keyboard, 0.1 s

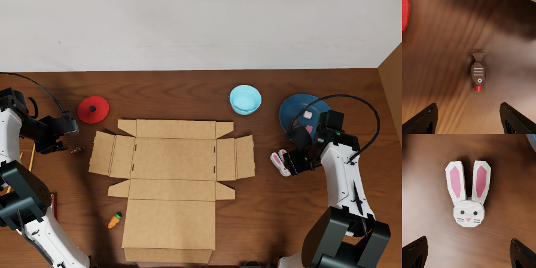R 308 794 259, -6 99 16, 94 0 34, 66. L -451 815 335, 21 97 11, 36 3 -93, 51. Camera 896, 1 91 41, 100 -1 0

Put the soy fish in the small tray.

L> d1 f5
